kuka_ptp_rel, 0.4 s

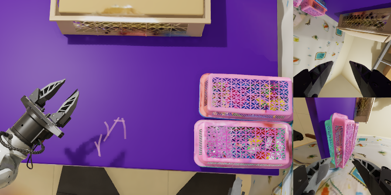R joints -135 -36 48 -117 -29 56 -44, 191 -276 114, 87 -20 -45, 47 6 88, 61. L joints 114 -16 -56 -111 115 45 8, 357 189 279, 83 -55 6, 54 79 -29, 45. Camera 133 -36 1343, 21 3 -98, 15 -99 0

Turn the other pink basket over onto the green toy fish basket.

END
